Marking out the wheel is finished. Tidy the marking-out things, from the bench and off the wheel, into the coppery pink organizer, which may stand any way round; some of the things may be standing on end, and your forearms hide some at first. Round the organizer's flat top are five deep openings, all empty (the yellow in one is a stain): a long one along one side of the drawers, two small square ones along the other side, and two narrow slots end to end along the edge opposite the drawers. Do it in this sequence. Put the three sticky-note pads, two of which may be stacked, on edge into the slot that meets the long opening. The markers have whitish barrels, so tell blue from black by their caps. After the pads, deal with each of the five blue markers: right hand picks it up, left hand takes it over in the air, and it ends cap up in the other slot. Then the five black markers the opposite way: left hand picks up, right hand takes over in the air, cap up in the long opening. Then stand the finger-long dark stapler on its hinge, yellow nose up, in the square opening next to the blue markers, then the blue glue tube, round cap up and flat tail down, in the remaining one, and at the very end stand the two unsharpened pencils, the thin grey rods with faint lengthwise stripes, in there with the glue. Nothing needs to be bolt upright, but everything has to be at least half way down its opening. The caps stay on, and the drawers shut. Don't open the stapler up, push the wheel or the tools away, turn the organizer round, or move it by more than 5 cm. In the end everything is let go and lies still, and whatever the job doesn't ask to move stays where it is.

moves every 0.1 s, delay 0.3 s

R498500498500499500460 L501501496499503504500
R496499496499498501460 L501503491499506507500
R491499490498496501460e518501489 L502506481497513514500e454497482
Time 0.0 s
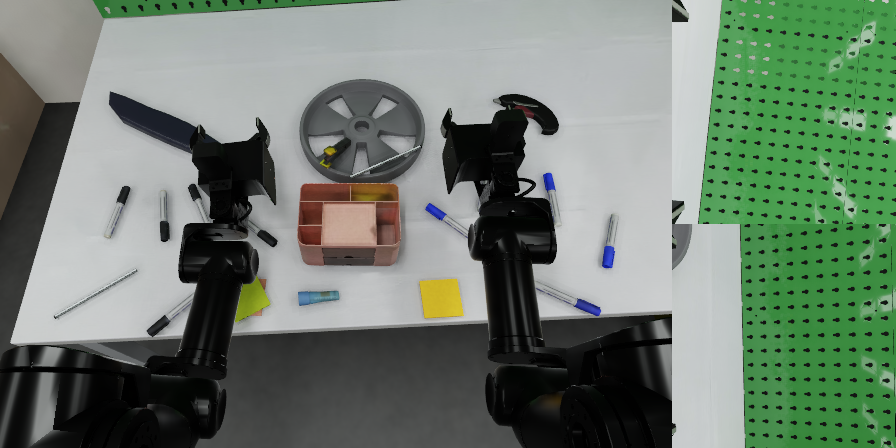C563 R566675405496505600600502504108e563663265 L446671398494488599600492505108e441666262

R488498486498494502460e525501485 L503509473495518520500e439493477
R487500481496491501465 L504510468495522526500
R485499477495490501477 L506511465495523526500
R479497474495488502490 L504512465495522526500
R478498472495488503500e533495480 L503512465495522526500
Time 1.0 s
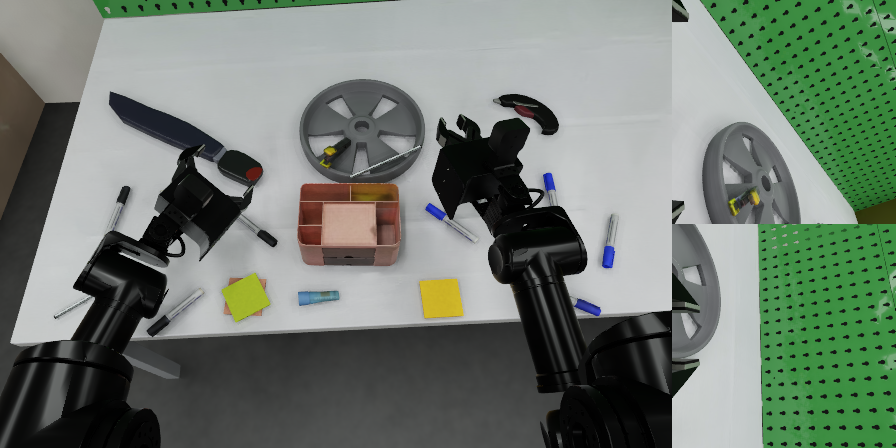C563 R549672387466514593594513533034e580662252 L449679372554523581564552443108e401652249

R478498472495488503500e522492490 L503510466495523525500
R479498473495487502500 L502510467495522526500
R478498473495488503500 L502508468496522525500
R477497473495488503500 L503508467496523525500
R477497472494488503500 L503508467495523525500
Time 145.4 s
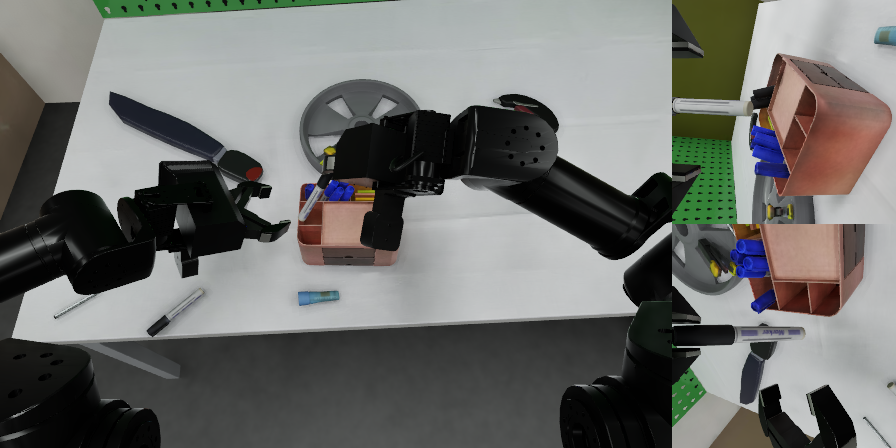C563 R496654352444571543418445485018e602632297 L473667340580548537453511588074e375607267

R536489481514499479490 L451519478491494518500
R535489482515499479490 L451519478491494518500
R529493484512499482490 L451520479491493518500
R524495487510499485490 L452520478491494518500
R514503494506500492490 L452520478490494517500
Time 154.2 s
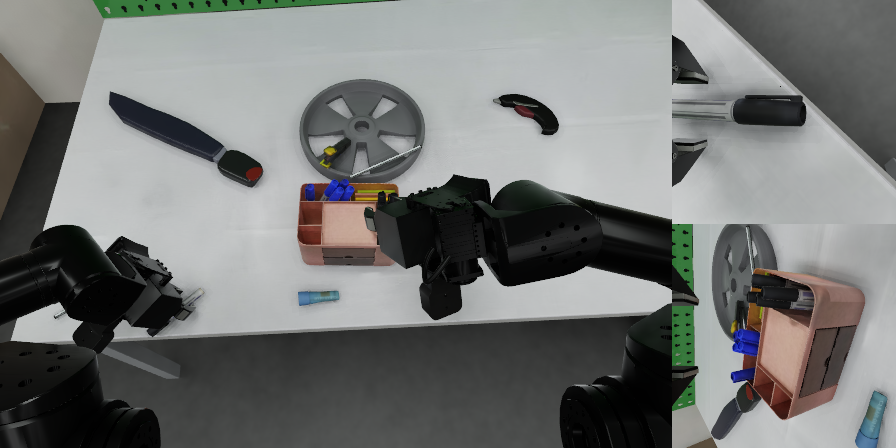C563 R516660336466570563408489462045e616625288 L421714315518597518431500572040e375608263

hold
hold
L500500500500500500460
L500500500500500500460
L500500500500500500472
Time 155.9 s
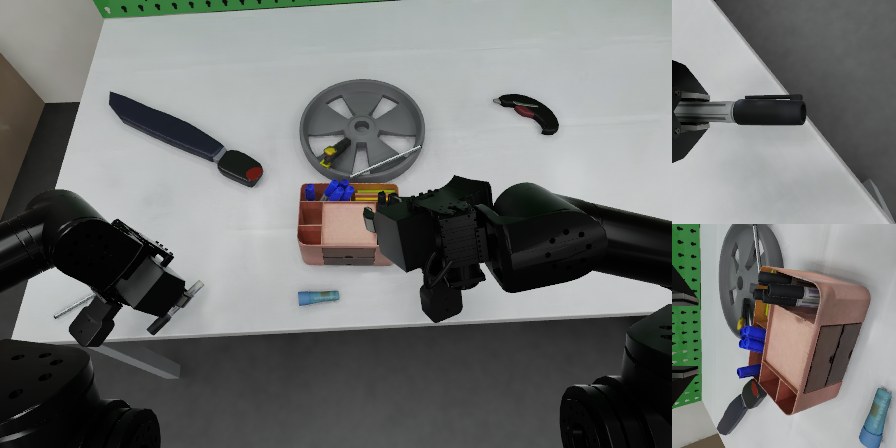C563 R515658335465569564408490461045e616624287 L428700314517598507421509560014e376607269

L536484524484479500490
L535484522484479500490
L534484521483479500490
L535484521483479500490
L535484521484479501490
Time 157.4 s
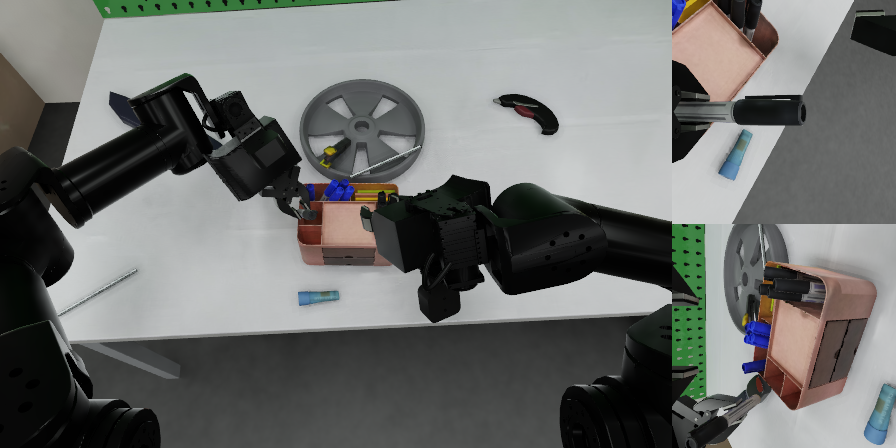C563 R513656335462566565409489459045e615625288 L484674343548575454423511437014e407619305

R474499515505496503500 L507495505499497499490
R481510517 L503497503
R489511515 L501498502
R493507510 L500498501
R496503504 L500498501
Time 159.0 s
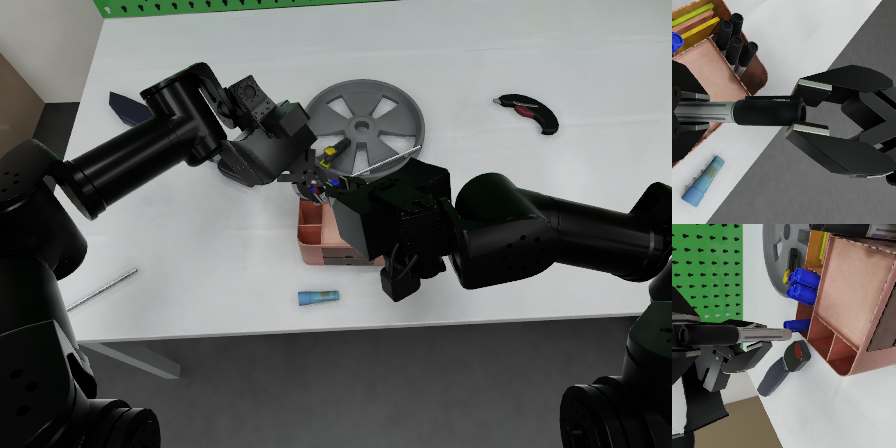C563 R497651342451553569415487449018e606630294 L492670347556569454433504426014e410619308

L500500500500500500540
L500500500500500500540
L500500500500500500535
L495494505500500500523
L490487509500500500512
R504499500498500498490 L484484520505504500500
R509498499496500496490 L482485527511508500500
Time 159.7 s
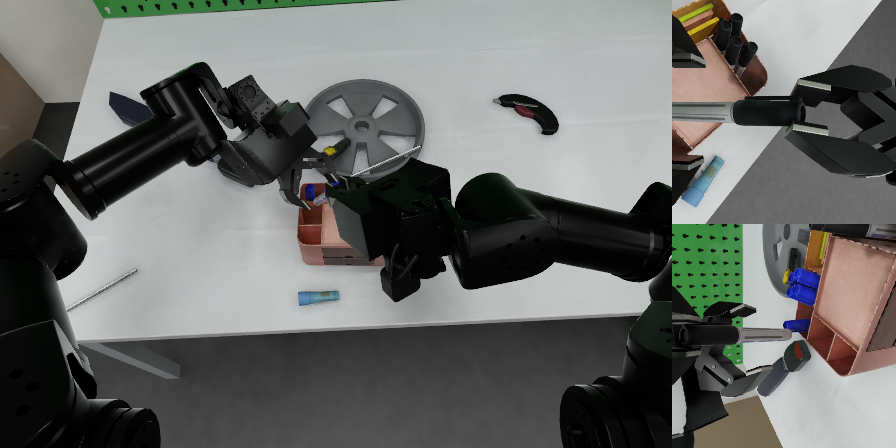C563 R497651342451553569415487449018e606630294 L492669347555569454433504426067e410619308

R520494500491500491490 L491497530519514500500
R529493500487500487490 L498509528525520499500
R536487503486500484490 L503515526526522499500
R539486503485500483490 L502515527525521499500
R533487505488500486490 L503514527525521499500
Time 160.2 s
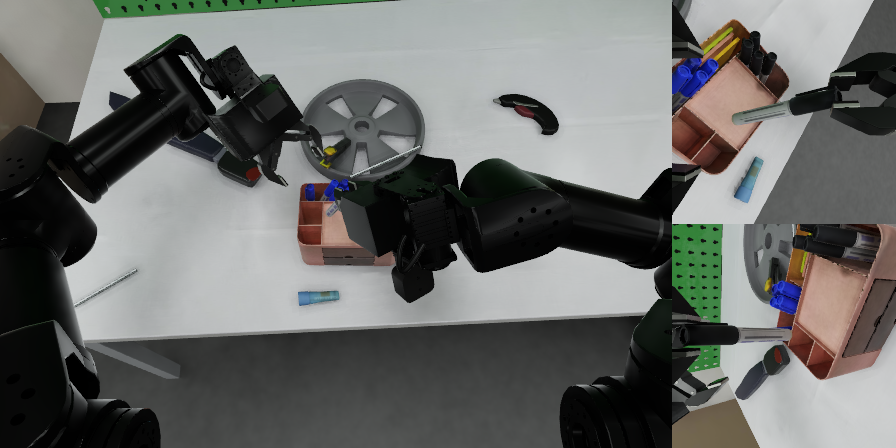C563 R503652339456565561414489450018e607625297 L485665357548578460421518441074e416616312

R527491505491501488490 L503513527525521499500
R515502503495501493490 L503512527525521499500
R504508503 L502510527526522499500
R500508500 L499510529528526500500e497466507
R500505499 L497512532532530500500e472475503
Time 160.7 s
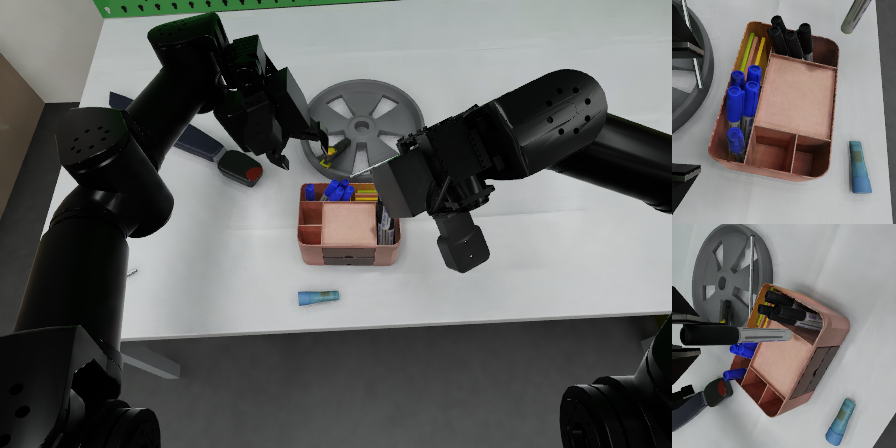C563 R518648340475586544413499451018e608613304 L485674370538591483407536488074e437613319

L495515534535533501500e458484499
L496515531535533501500e455493495
L503515521527527500500e466501494
L505517512518519499500
L504520506509509500500
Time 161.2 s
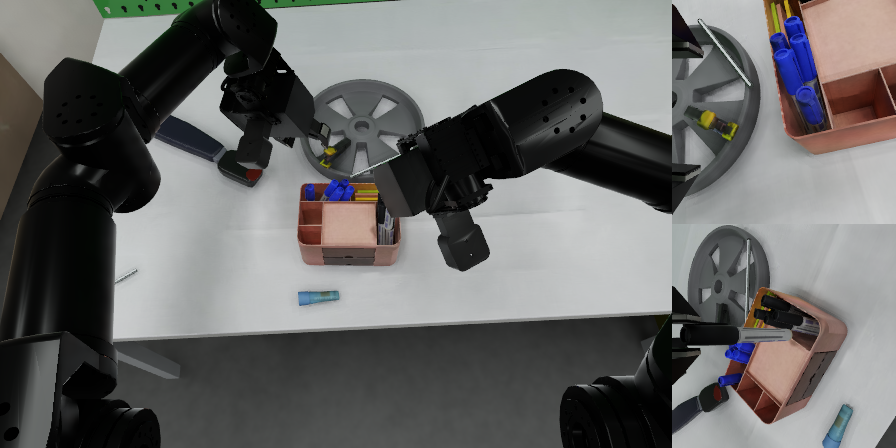C563 R519650340476587544412500452018e608613304 L485680384537592513412530538074e437603321

L503522500502502501500
L503514499
L502506499
hold
hold
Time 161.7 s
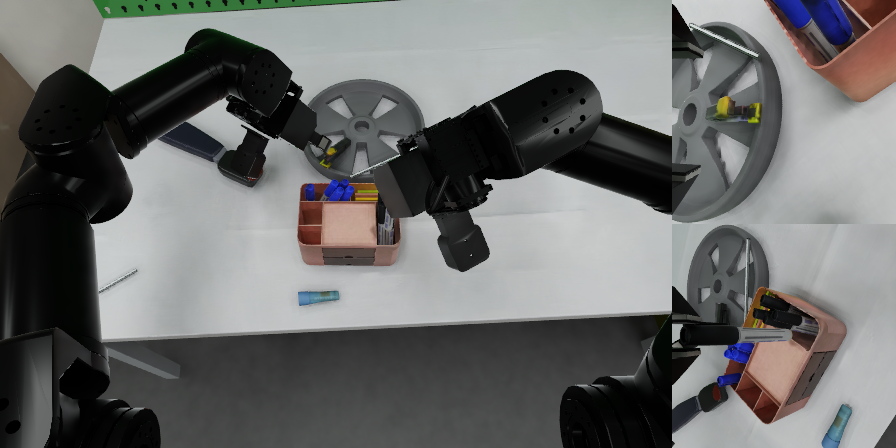C563 R519650340476587544412500452018e608613304 L487687390541588525424518562074e430605320

hold
R500506500501499500490
R500512501502499501490
R501527499
R502540499
R502551497
R502555497
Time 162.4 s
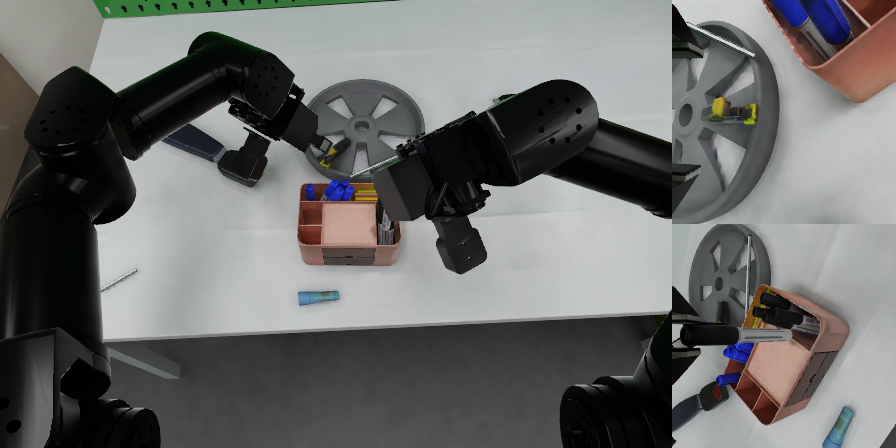C563 R518654341474585545413500451018e608615303 L487688390541588525424518562074e430606320

R502549497
R501541497
R499528499498501500490
R498519500497500500490
R496510502496500501490
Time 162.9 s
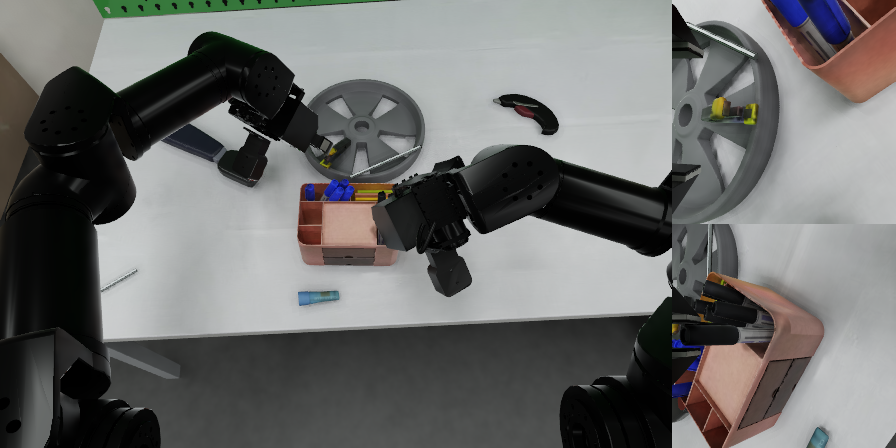C563 R519677341474585545413500450018e608624297 L487688390541588525424518562074e430606320

R496507503496500500490
R497503502
R498499502
hold
hold
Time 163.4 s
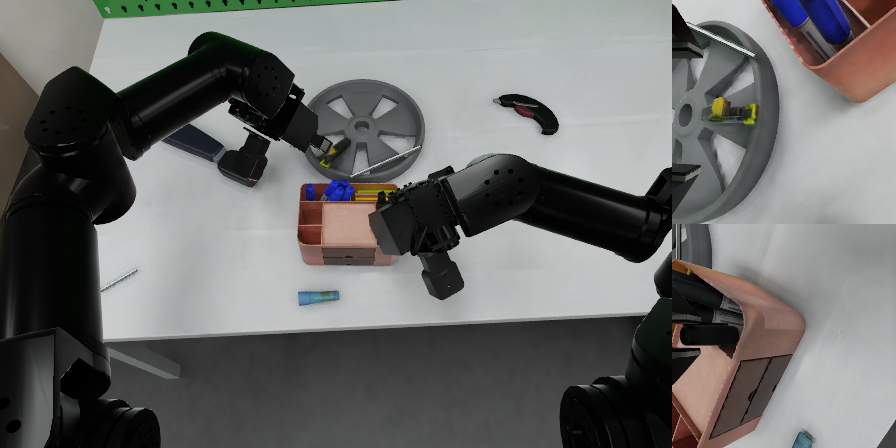C563 R518685341475588540413497451018e606627297 L487688390541588525424518562074e430606320

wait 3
R500499500500500500514 L503509501499501499478
R500500500500500500512 L507517502499503499478
R501500500500500500510 L510529502499502500484
L512536503499501500495
R501491499 L508531501
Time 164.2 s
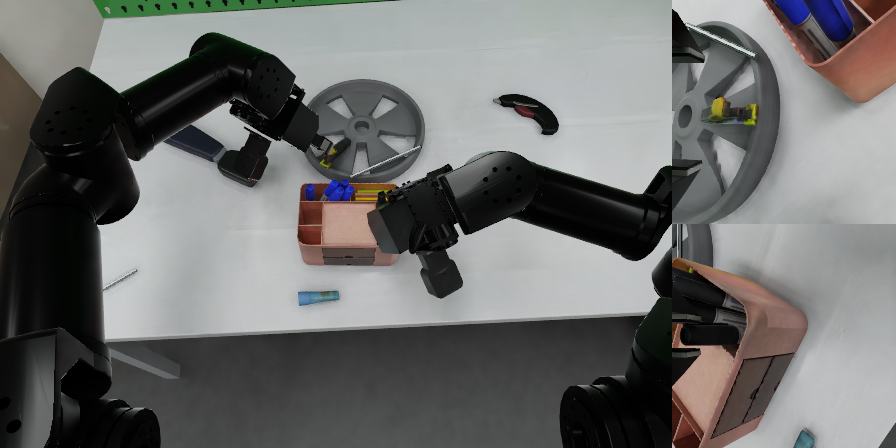C563 R517684341474588540413497451022e606627298 L488690391542588524425519563062e432607320

R502483498 L504521500
R514475500 L501509501
R526474501 L501503501
R529483504
R524493504
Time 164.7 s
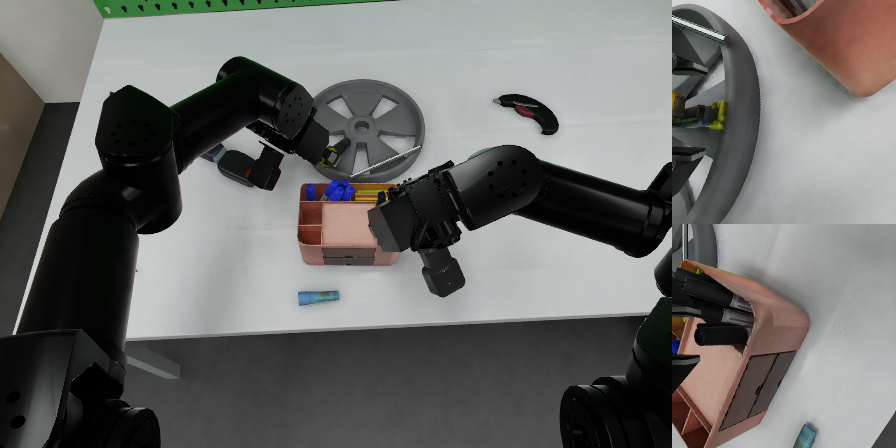C563 R518680340474588539413497450028e607625298 L492702392543588522426520564052e443613320

R514499502
R506499501
hold
hold
hold
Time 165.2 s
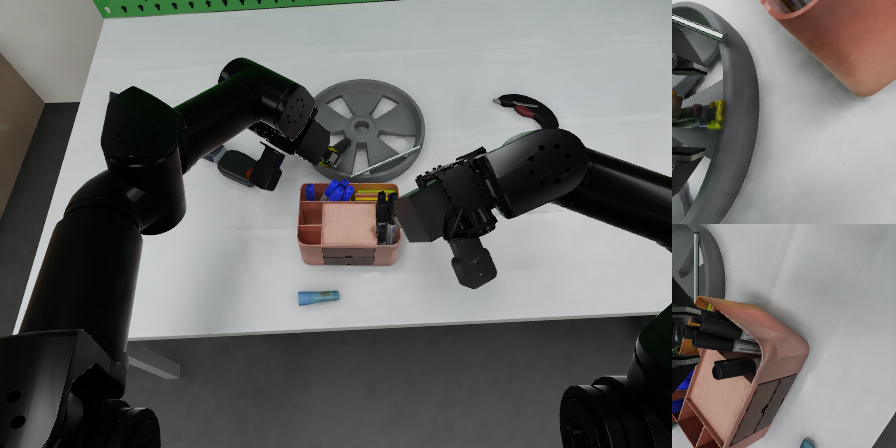C563 R527675341474588540413497451028e614619294 L492703392542588522426520564052e444613320

L502504501500501499460
L504508502500501499460
L502508500500500500460
L501504499500499501478
L499502498500500501481
L499502498499500500481
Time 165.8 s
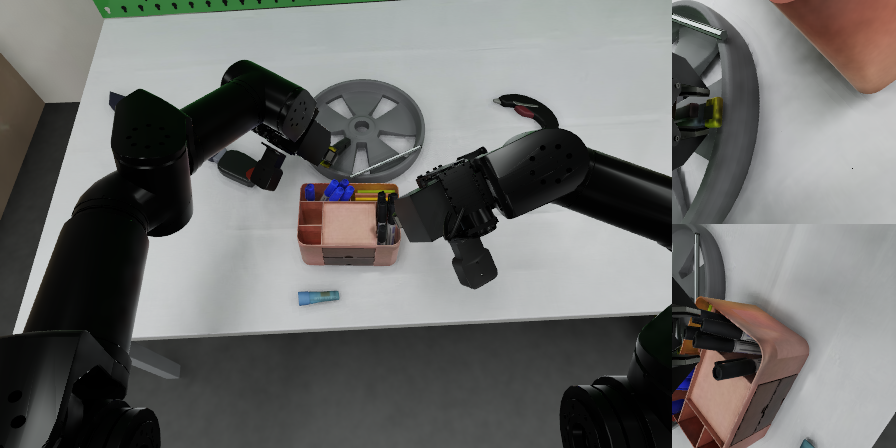C563 R527674341474588540413497451028e614619294 L493704393544587522427520565021e446614320

L499492497499500500481
L499483498
L500463499498497498490
L501448500497494496490
L499444497494486492490
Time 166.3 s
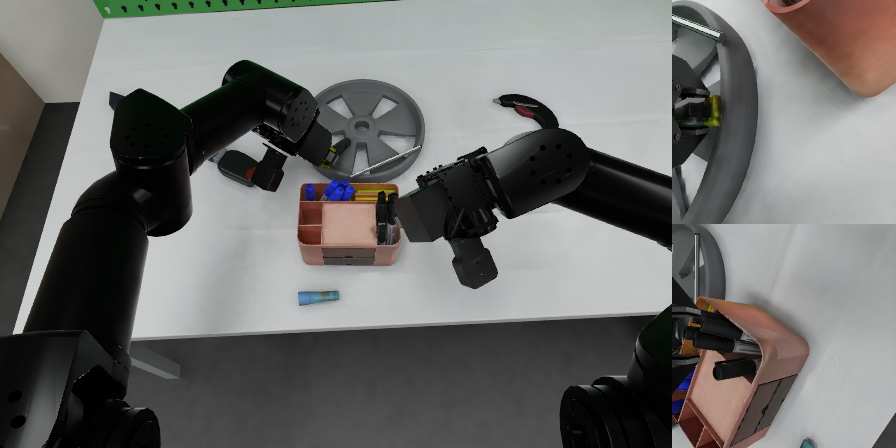C563 R527674341474588540413497451028e614619294 L493703392542588522426520564020e445613320

L499447493490479489490
L497453489487476487490
L497458488486476486490
L496464487486475486490
L495468487486474486490
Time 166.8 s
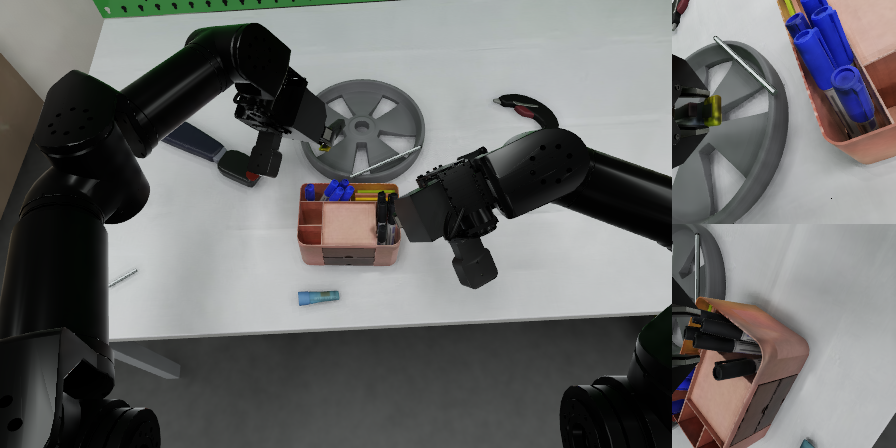C563 R527674341474588540413497451028e614619294 L493681388547586521416535541020e431607319

L496473484485473486490e458528473
L496476482485473486490e460528470
L497478480484473484490
L496480480484473485490
L496484480484472486490
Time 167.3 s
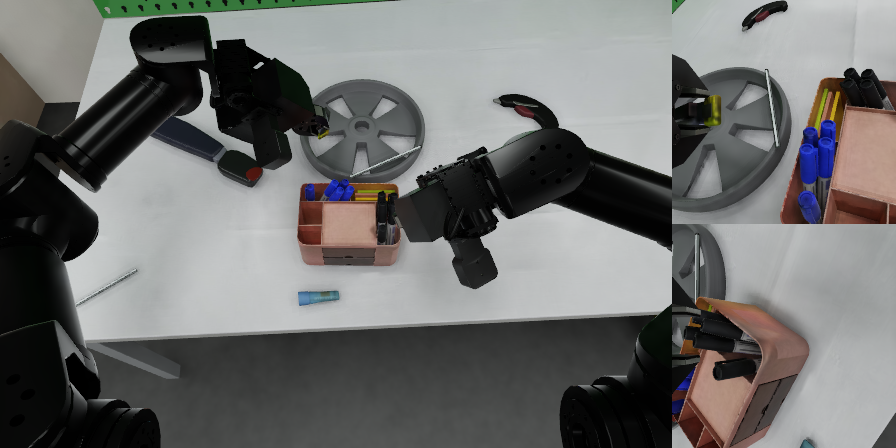C563 R527674341474588540413497451028e614619294 L491664382556580524421559487020e413615310

L497485479484472486490
L497489479484473486490
L497490480484472486490
L496494480484472486490
L497496479484472486490
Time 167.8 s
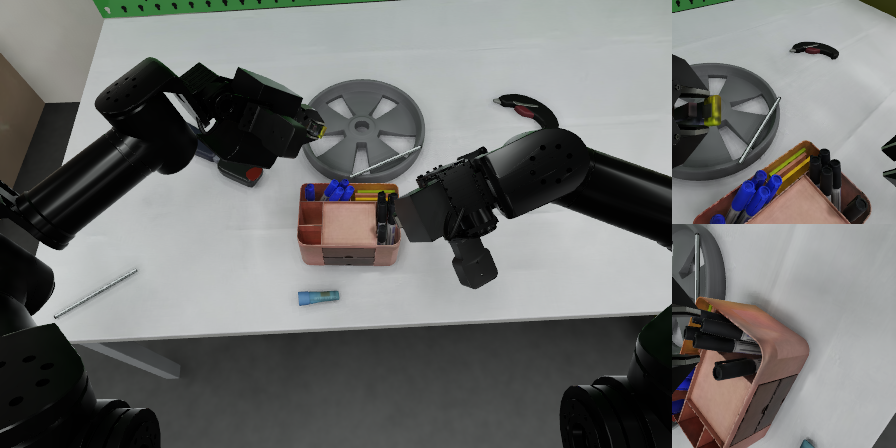C563 R527674341474588540413497451028e614619294 L490656373561572533459564436020e398624295

L497500479484472486490
L497502480484472485490
L498506480484472485490
L498509481484472485490
L499514481484472485490e544555473
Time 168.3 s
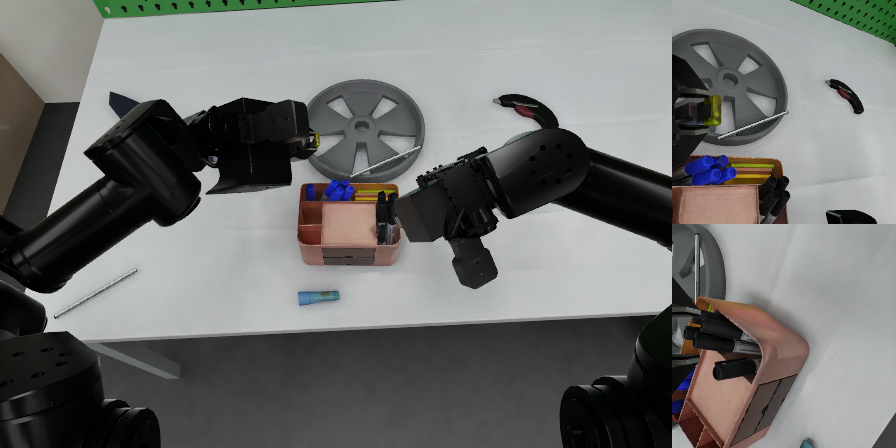C563 R527674341474588540413497451028e614619294 L487655363558568545521541411020e398635284

L498518482484472485490e556556467
L500523483486477486490
L500526486489481488490
L499525492493489493490
L500521495497496497490
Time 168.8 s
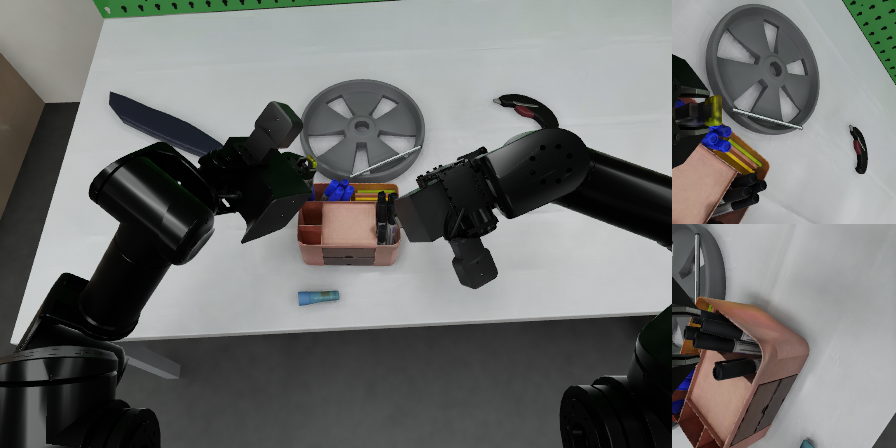C563 R527674341474588540413497451028e614619294 L486663355550568554567508426020e414655273

L498512500
L498505500
hold
hold
hold
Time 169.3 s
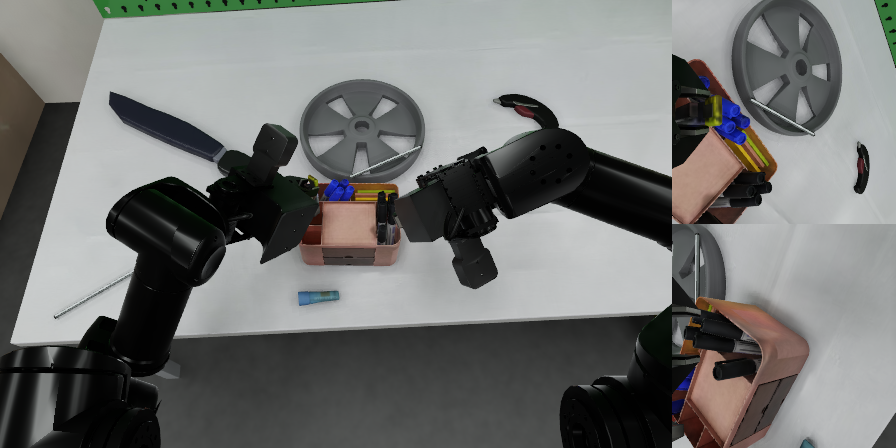C563 R527674341474588540413497451028e614619294 L486671353549568554574500433020e422662263

hold
L498506502
L497512503
L497529501
L499539499
L499539496
L500531496
L500520498e494498496
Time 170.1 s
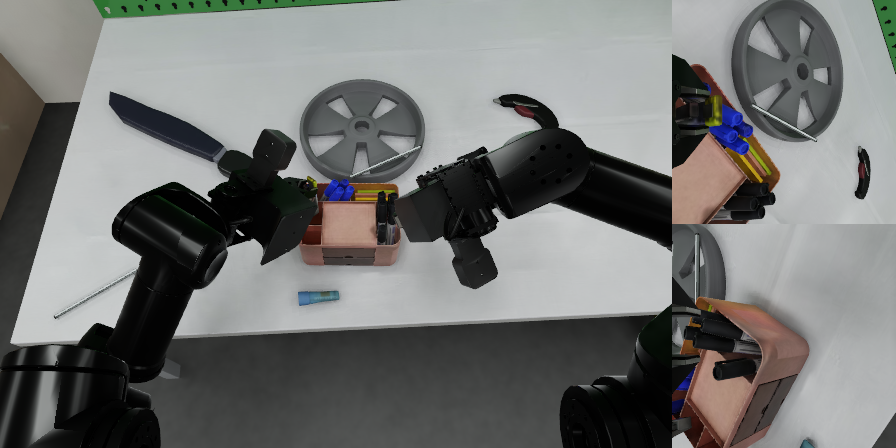C563 R527674341474588540413497451028e614619294 L485677355549567556575501433020e420662261

L500515498e494498498
L499508499
L500504499
hold
hold
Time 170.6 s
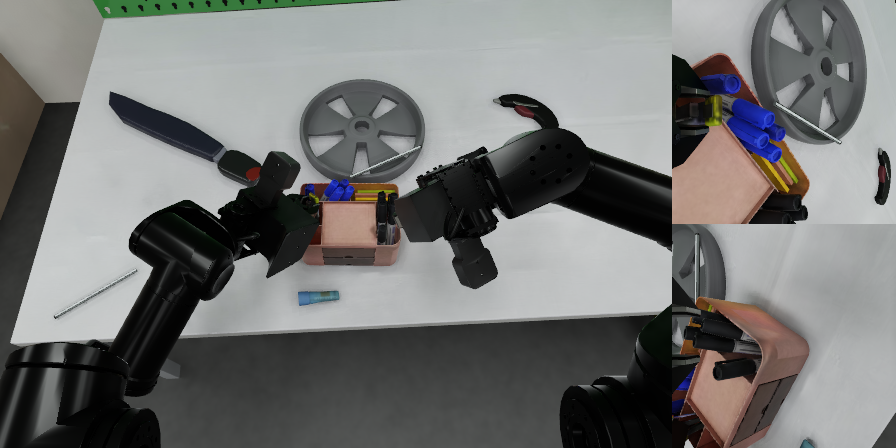C563 R527674341474588540413497451028e614619294 L485689354549568555575500433020e417661256

hold
L500500499499501500540
L500500499499501500540
L500499500500500500540
L500500500500500500530
L499492498500500500517
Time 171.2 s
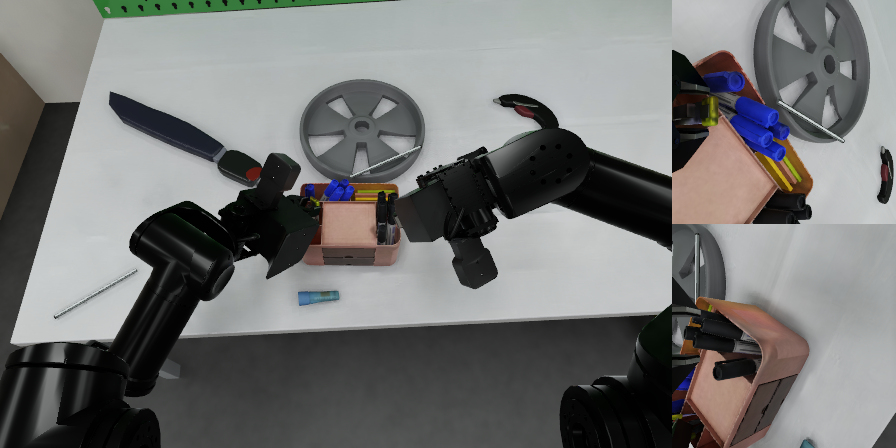C563 R527674341474588540413497451028e614619294 L485689354549568554574500433035e417661256

L498484497500500500509
L492480487501506500500
L488481477501511500500
L481496465500517502500
L480508457499521502500
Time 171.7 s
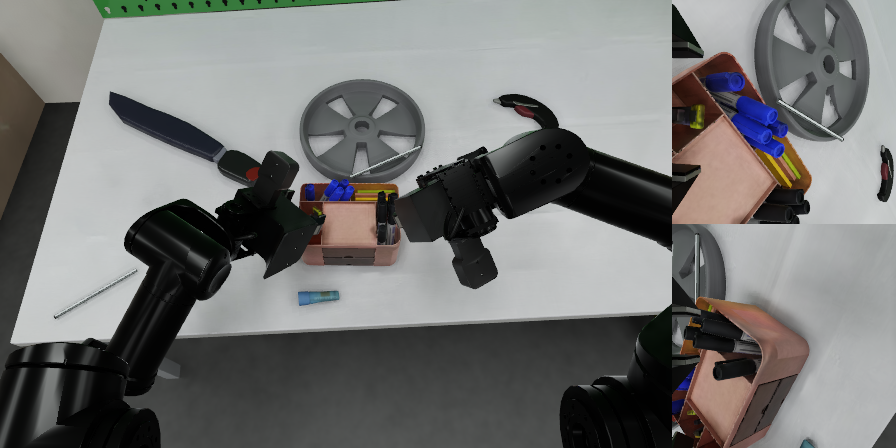C563 R527674341474588540413497451028e614619294 L484686352550569553573499432074e414660256

L477518453499523503500
L478518452499523503500
L477520452498523503500
L477519453498523503500
L482520462498518503500
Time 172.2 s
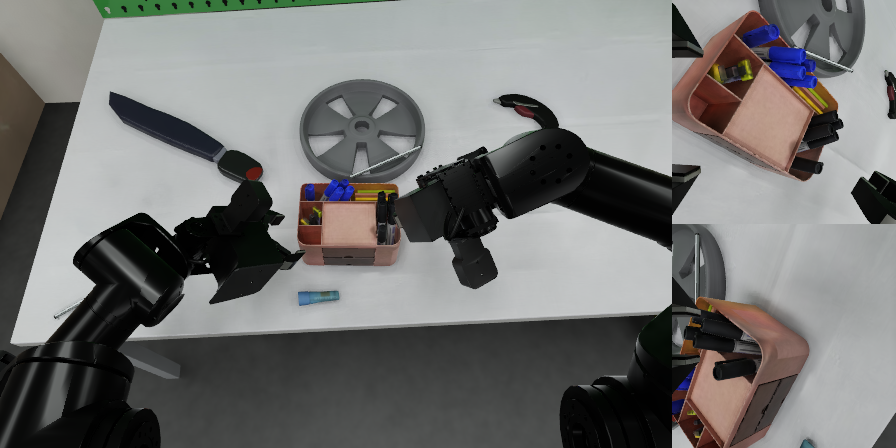C563 R527674341474588540413497451028e614619294 L476686331566569531541501409075e393645248

L488520470498514502500
L498518483499507501500
L503518494
L505509498
L503502500
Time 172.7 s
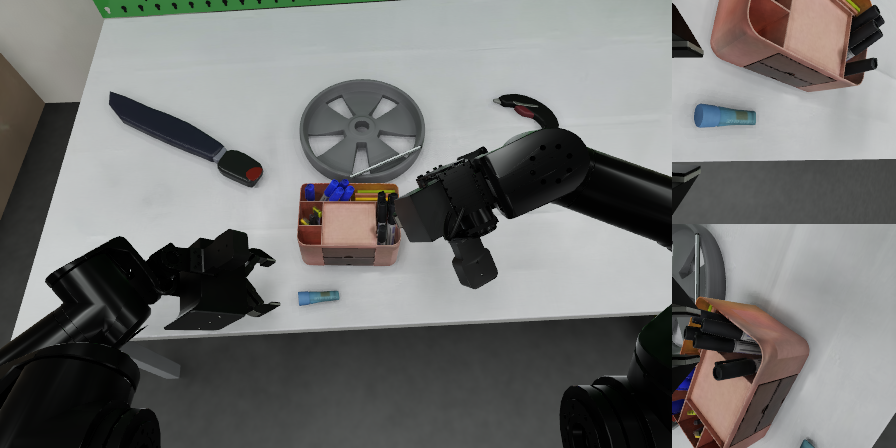C563 R527674341474588540413497451028e614619294 L470693315570571511514501401075e383633244

hold
hold
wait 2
L503505501500501499479
L505511502500502499479
L509522503499502500485
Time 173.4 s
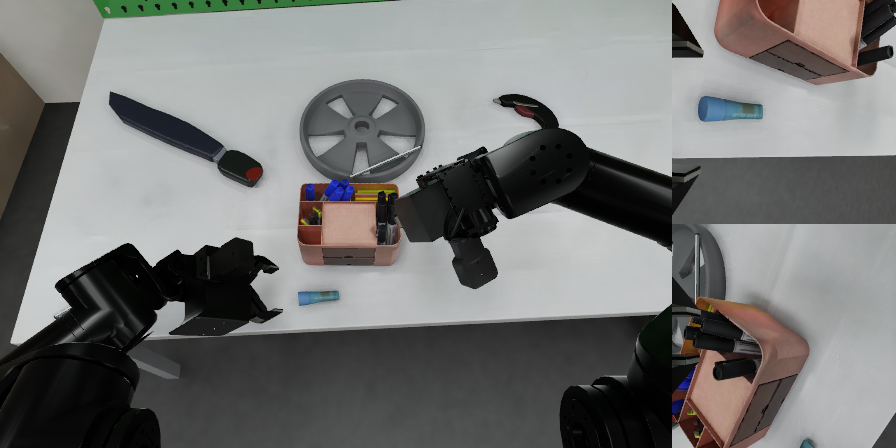C563 R527674341474588540413497451028e614619294 L471697314570571510514500401075e384635244

L513529505499502500500
L515528504
L514524502
L510516501
L507510501
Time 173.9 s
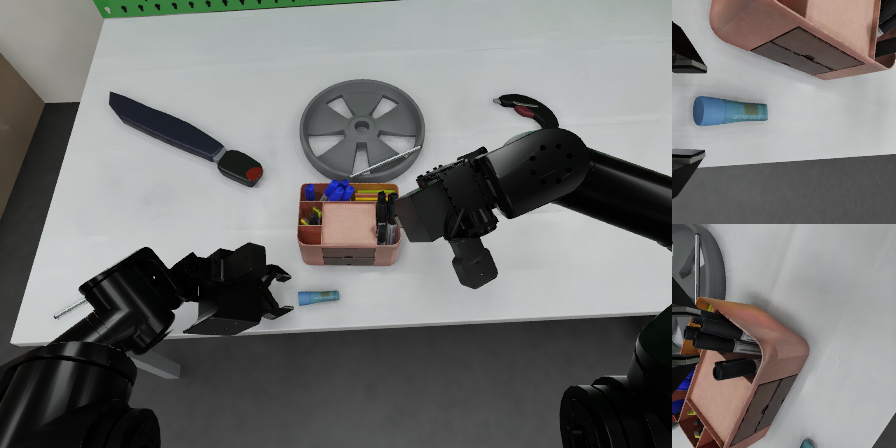C563 R527674341474588540413497451028e614619294 L475706315570571507511500401055e389641246

L503504501
L501501500
L500500500
hold
R500500502500502500540 L503502500500500500460
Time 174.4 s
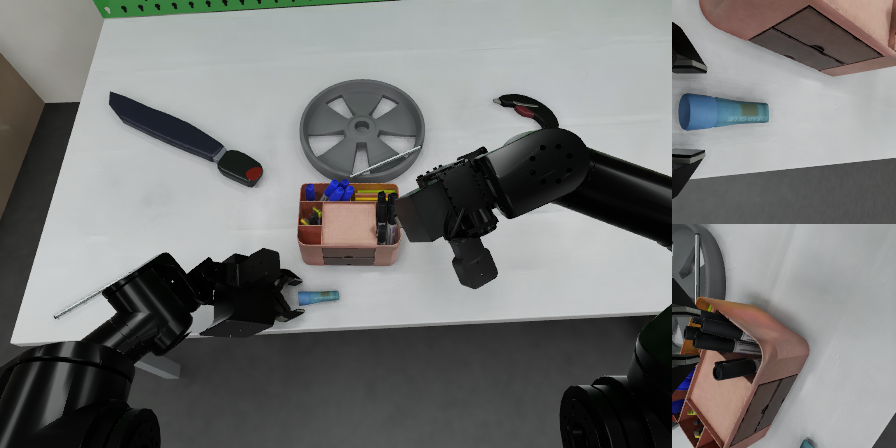C563 R527674341474588540413497451028e614619294 L479712316570571507511499401055e393646247

R500501505500504500540 L507502500500500500460
R499502509498508501535 L506501500500500500460
R499503512497512501517 L502500501500500500474
R498504516497516501507 L501500500500500500474
R497505519496518502500 L500500500500500500474
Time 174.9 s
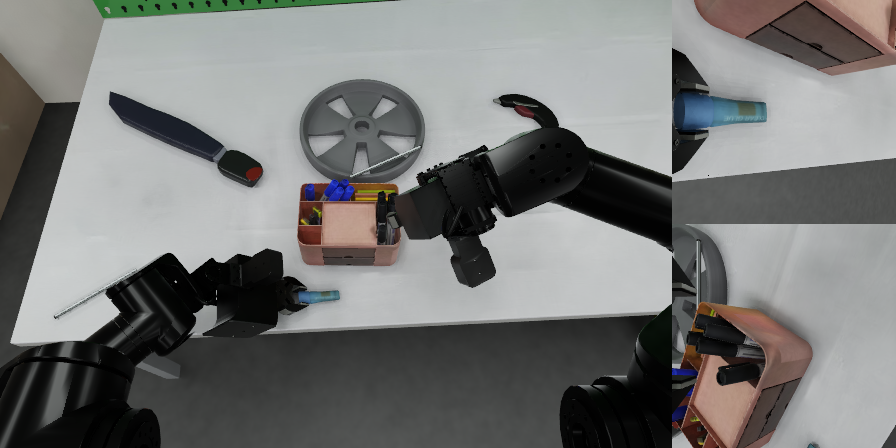C563 R528674343476588541411497455063e613620295 L480712316570571507511500401026e394646247

R496505520495519502500 L500490500
R497505521495520502500 L500481500
R495505521495520502500 L500465502504504503490
R496506521495520502500 L500456504507508506490
R495505521496520502500 L502454510513515511490
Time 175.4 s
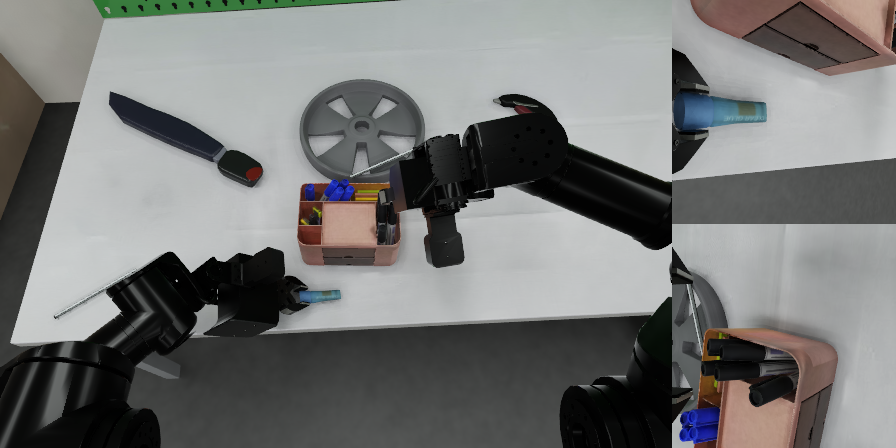C563 R528676354489590541401494488074e608624298 L481709316570571507511499401026e393645249

R495505521496521502500 L501460515518520515490
R494505521495521502500 L503464516520522517490
R495505521495520502500 L504467516520523517490
R494505521496520502500 L505469515520524517490
R494504522496520502500 L504471516521524518490
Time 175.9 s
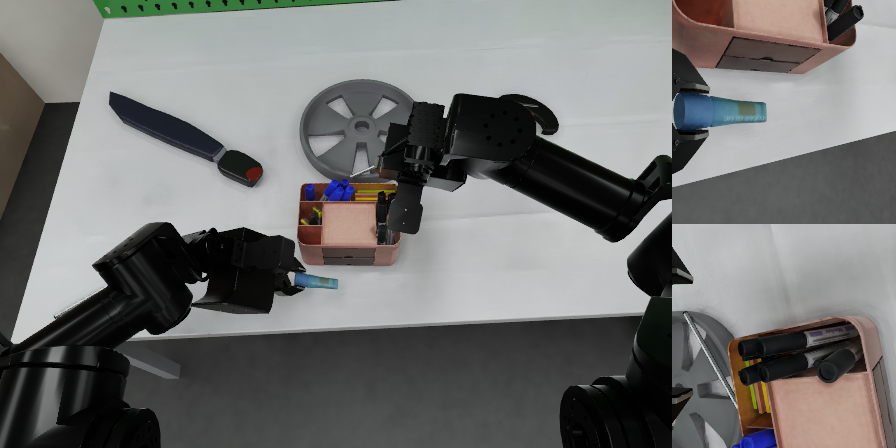C563 R529678365502593537403492523074e600628302 L480693319557582507487517402026e389639257

R494504522496520502500 L504473516521524518490
R495503523496520502500e475494517 L505474516521524518490
R494503523496520501500e475491518 L504476516521524518490
R496500525496520501500 L505477516520524518490
R494499525496520501500 L504480517520524518490
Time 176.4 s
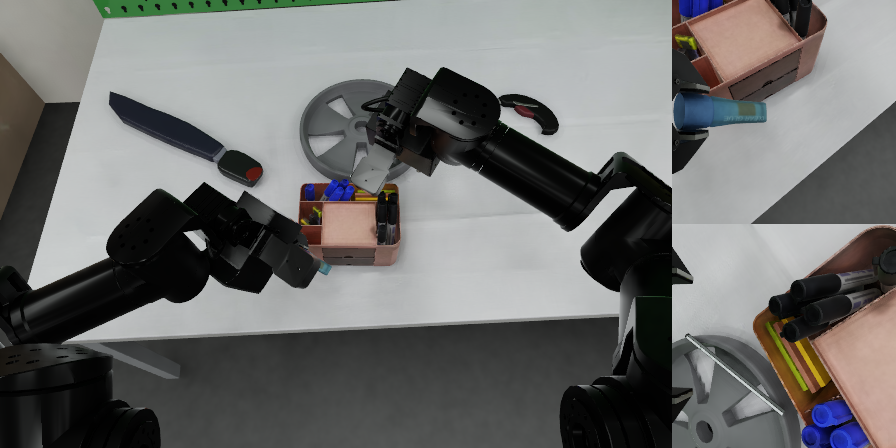C563 R528681376512596525421494561074e586630308 L480679328529593521436536432026e390634275

R494501523496520501500 L504482518521524519490
R492501520497518502500 L502485517521523519490
R493501518498516502500e473484514 L503487516521524519490
R495507512498510501500e481486511 L502492515519521517490
R499510510500505500500 L503496513516518515490
